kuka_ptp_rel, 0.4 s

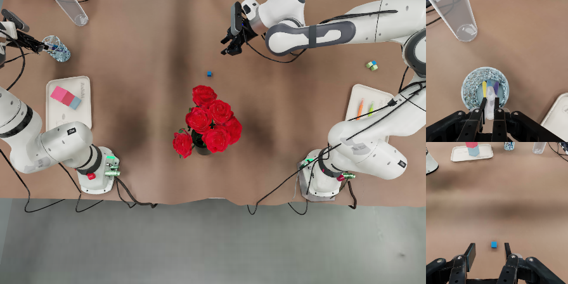R joints -35 43 77 -123 -19 156 -45, 469 -55 233, -1 64 -77, 100 2 0, 50. L joints 27 19 7 -120 -45 138 109, 542 809 126, 36 -28 -89, -65 -76 -3, 15. Camera -158 -11 1122, 23 0 -97, 1 -100 0

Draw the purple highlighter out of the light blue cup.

R: GRIP(49.9)
L: PTP_REL {A1 -0.04, A2 -1.03, A3 0.31, A4 -0.16, A5 0.75, A6 -0.71, A7 -0.64}
L: GRIP(0.0)
